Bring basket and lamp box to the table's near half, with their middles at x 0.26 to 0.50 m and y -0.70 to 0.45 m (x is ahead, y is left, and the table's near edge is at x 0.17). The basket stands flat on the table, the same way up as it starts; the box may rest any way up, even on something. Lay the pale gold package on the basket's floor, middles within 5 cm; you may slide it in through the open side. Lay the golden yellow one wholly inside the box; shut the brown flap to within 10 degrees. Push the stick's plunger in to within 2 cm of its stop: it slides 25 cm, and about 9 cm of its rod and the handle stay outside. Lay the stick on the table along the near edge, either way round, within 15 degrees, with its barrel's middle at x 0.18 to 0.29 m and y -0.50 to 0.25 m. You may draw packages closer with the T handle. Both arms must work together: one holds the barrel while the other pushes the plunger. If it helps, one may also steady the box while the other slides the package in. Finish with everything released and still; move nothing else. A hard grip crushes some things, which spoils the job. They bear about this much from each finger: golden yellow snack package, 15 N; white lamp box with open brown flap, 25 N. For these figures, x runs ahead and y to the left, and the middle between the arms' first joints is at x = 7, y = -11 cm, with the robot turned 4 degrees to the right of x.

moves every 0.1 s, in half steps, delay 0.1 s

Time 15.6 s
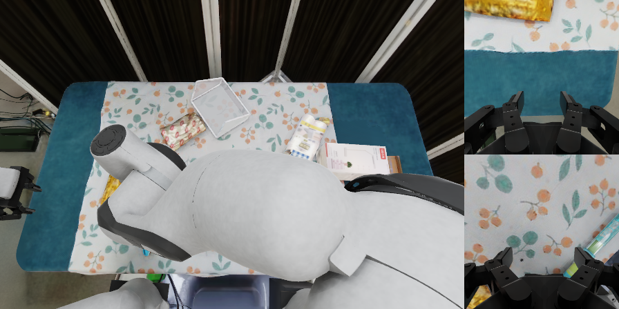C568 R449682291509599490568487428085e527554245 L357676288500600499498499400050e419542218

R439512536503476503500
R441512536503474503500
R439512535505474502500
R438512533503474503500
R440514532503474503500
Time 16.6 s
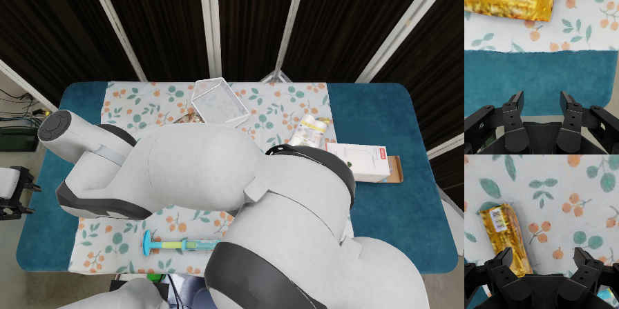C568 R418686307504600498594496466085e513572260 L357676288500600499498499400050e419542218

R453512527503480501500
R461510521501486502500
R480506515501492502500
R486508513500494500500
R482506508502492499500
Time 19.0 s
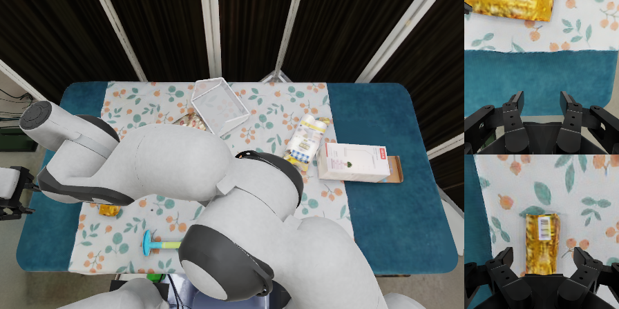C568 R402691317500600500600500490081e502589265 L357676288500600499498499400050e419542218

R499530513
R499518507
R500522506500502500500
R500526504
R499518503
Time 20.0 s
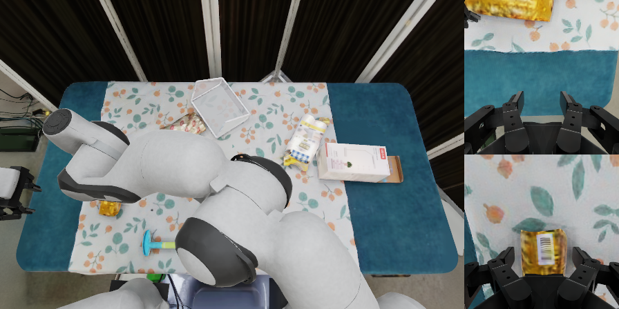C568 R402704320500600500599500488080e500598267 L357676288500600499498499400050e419542218

R500516500
R499512503
R498506501
hold
hold
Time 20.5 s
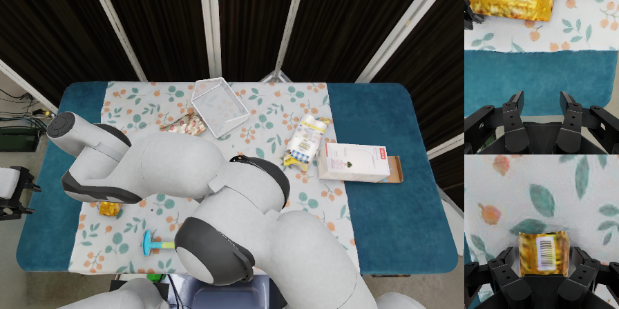C568 R402707320500600500599500488080e499600267 L357676288500600499498499400050e419542218

hold
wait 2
R502500499500500500481
R502500499500500500481
R502500499500500500485
R500498500500500500494
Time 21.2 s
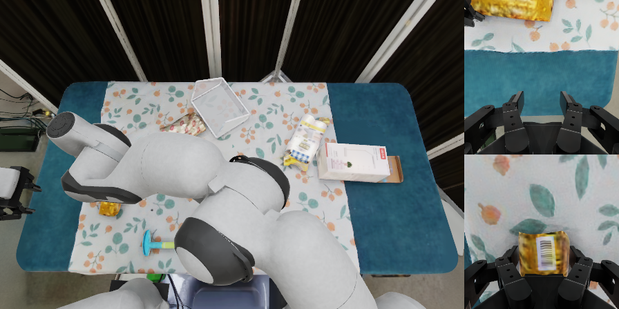C568 R402706320500600500599500488064e499599267 L357676288500600499498499400050e419542218

hold
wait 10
R500472500
R500442500
R500416500
R501412497
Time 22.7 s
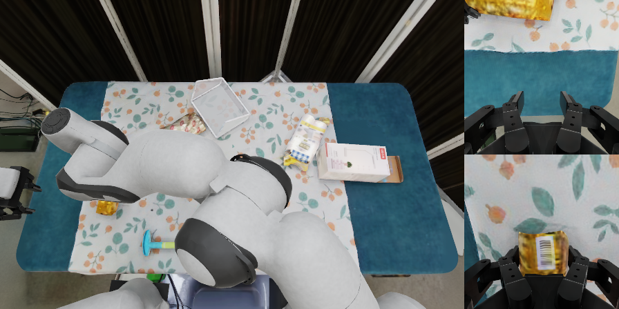C568 R401700321500600500599500488061e500597267 L357676288500600499498499400050e419542218

R503456497
R502488499
hold
R497496503
R499490503
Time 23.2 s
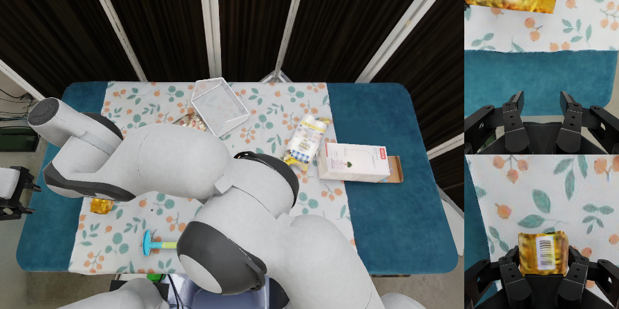C568 R402693320500600500599500488061e502592266 L357676288500600499498499400050e419542218

R500492500
R500494500
hold
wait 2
R530494498500506500500
R559490495500514500500
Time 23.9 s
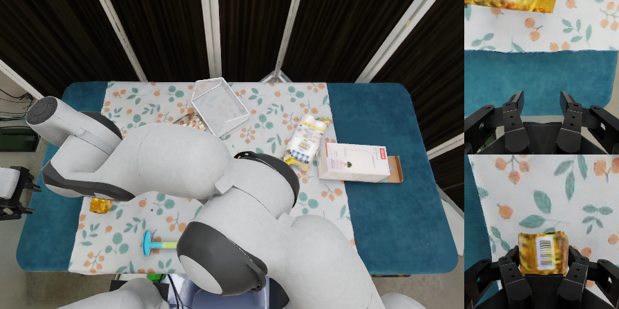C568 R402692320500600500599500488061e503590265 L357676288500600499498499400050e419542218

R575488492500516500500
R571490489501516502500
R564494488501516502500
R565492490500516500500
R569490493500516500500 L528500505502502499500
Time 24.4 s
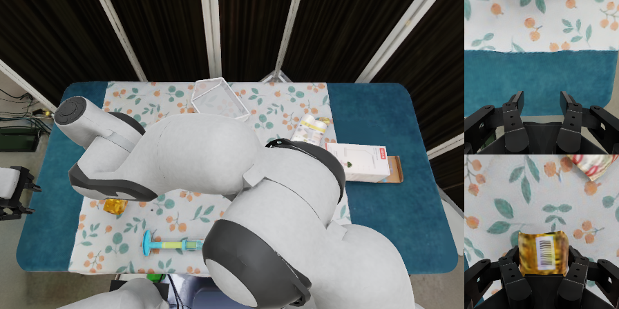C568 R420689319500600500596500473061e513576264 L357676288500600499498499400050e419542217

R566490492501516502500 L559498512
R566492492501514502500 L575498514
R568490491501514502500 L570496512499500498500
R566490492500516500500 L563498510
R566490492500516500500 L566496511
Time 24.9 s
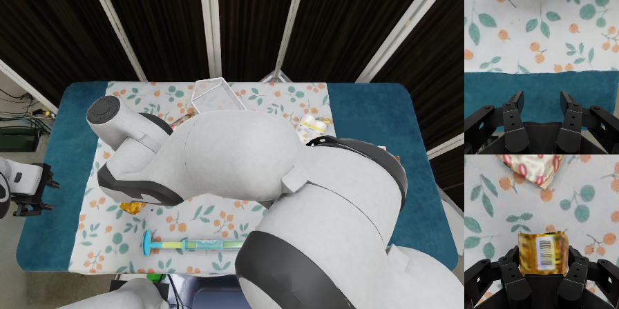C568 R438686317500600500592500460061e522565259 L372676291501600500497500400050e422542213

R564490492501516502500 L569496510
R567490494501516502500 L569498510501500497500
R568490491501516502500 L567498511
R565490490501516502500 L568498512
R565490490501516502500 L569496510
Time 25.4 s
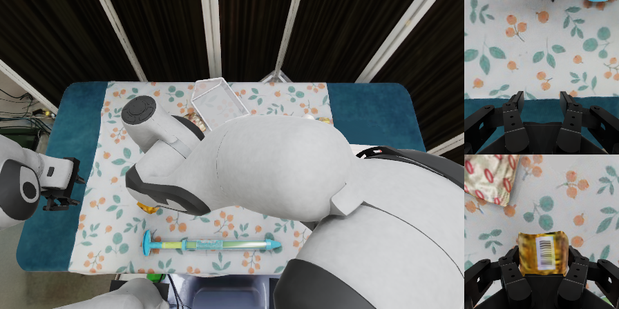C568 R455684315500600500585500447061e531556252 L389676294502600500496500400050e425542208

R566490492500514500500 L569496510499500498500
R565490494500514500500 L567496511
R565490494500516500500 L568498512500500496500
R564490492501516502500 L567498511
R566490492501514502500 L567498509
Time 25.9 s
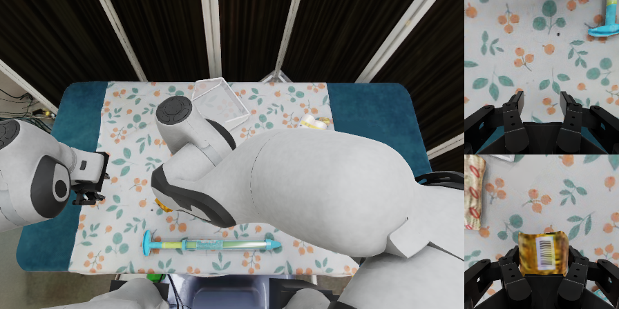C568 R473681314500600499576499435061e537550243 L407675298504600500496500400050e426543205

R566490492501514502500 L567496511
R565490494501514502500 L570496512
R565490494501514502500 L568498512499500498500
R566490492500514500500 L568498512
R566490492502512499500 L566498513499500498500
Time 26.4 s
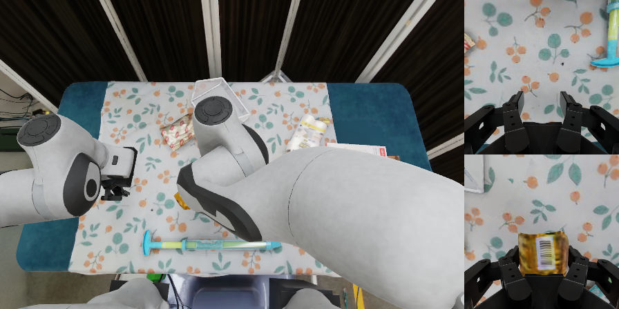C568 R491679312500600499566500425061e542546234 L424675300505600500496500400050e427543206

R564490492502512499500 L566498513
R566492492501514502500 L566498513501500497500
R565492494501514502500 L566498513
R566490496501512502500 L568498512499500498500
R565490494500512500500 L568498512
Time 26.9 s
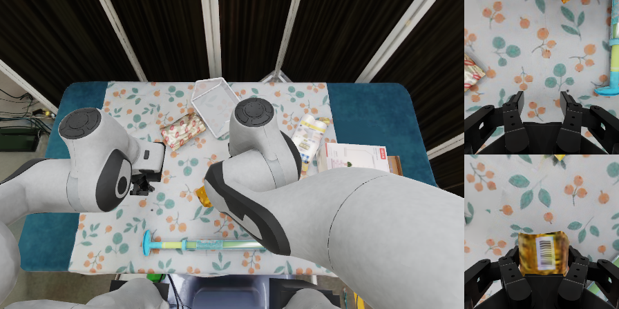C568 R508677310500600500556500417061e546543224 L441675304506600500495500400050e428542209

R566492492500512500500 L569498514499500498500
R567492494500512500500 L567498515
R566492492501512502500 L566500513500500496500
R567490494500512500500 L566500513
R567490494500512500500 L566498513
